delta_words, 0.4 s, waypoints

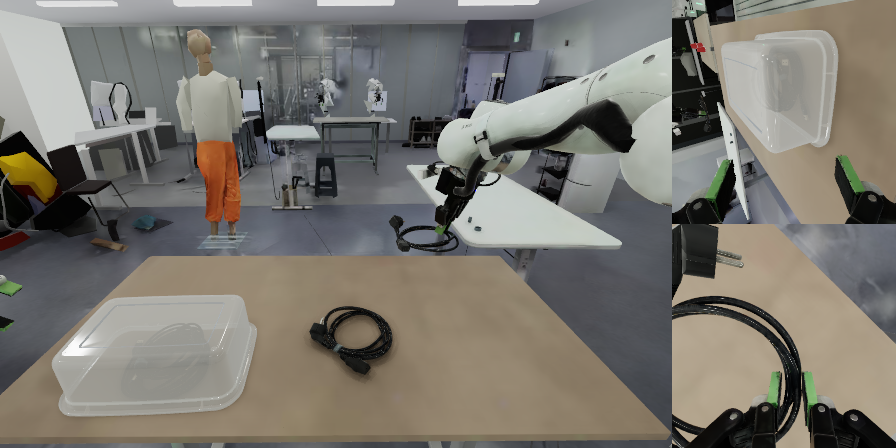R 303 368 784, -18 97 19, 73 0 68, 18. L -598 383 455, 87 50 5, -50 87 -3, 83. Camera 535, 0 41 91, 100 0 0

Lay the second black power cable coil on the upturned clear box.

R left 127 up 21 near 63 tipaway 0 close 18 L tipaway 0 close 1
